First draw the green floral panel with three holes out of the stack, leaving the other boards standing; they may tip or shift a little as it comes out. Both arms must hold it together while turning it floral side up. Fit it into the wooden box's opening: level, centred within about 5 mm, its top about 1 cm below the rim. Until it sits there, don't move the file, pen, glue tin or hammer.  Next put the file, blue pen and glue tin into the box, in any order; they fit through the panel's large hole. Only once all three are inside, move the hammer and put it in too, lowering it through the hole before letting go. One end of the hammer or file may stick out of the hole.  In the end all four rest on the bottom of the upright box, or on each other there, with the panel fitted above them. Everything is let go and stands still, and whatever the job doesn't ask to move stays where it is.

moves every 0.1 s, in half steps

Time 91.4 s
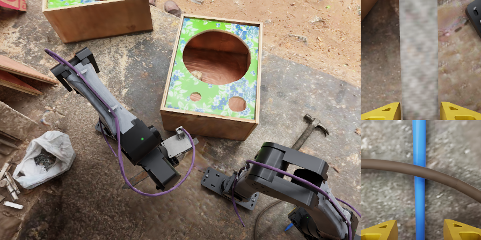C566 R597711250511599508560500420029 L493677298535592519551498414024

L546342618521476460490
L549348627520478462490
L549358636518482465490
L549362636517486467490
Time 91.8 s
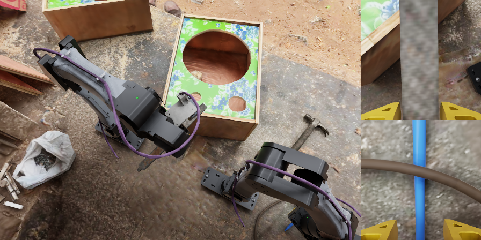C566 R597711250511599508560500420029 L501657316545585529564492423024

L548368640517490467490
L550370639518492469490
L550374644519492469490
L558376639518494465490
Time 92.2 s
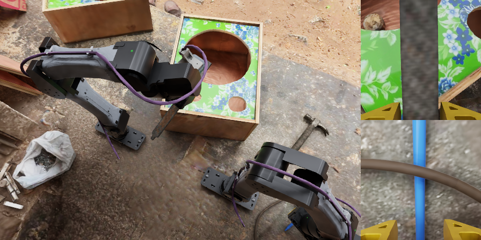C566 R597711250511599508560500420029 L506643341546579540573492432024

L563380640518496463490
L570380642520496462490
L575382646522496464490
L579382651526496462490
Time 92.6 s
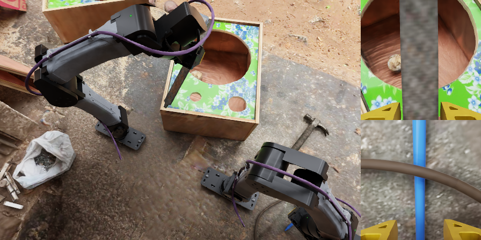C566 R597711250511599508560500420029 L511633366546573549579491440024

L579378658534496462490
L579372664542494460490
L580370666553494456490
L578366668563492453490
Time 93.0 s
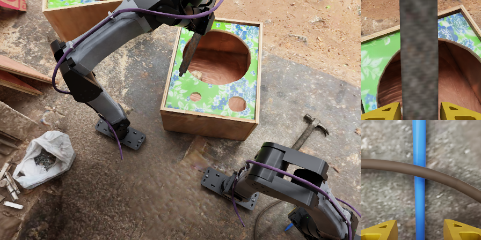C566 R597711250511599508560500420029 L519627391546564561583493445024

L568382642567492454490
L560392617570494455490
L549436570556494459490
L540472540540492462490
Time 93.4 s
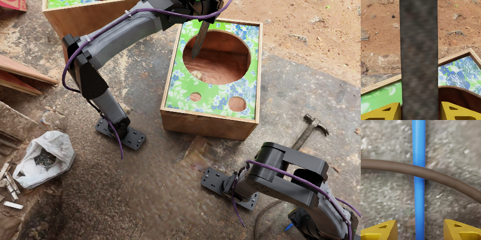C566 R597711250511599508560500420029 L526630406550549571583496444024

L530494509525492465490
L524494490516492464490
L522488476508494464490
L516486472501494464490
